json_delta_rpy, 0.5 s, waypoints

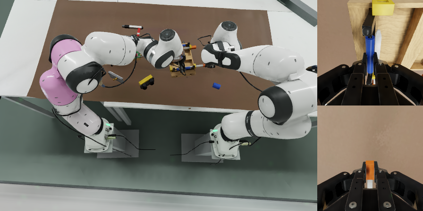R 405 -264 57, 3 2 -100, -98 -21 -3, 16. L 361 -117 75, 7 -34 -94, 98 19 0, 13. Camera -195 18 1042, 30 1 -95, 5 -100 1

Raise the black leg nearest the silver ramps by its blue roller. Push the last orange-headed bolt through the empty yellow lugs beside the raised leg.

{"right": {"position": {"x": -3.4, "y": 21.4, "z": -1.1}, "rotation": {"roll": -0.4, "pitch": 0.5, "yaw": -0.2}, "grip": 0.00}, "left": {"position": {"x": 0.2, "y": -0.2, "z": 0.0}, "grip": 0.00}}
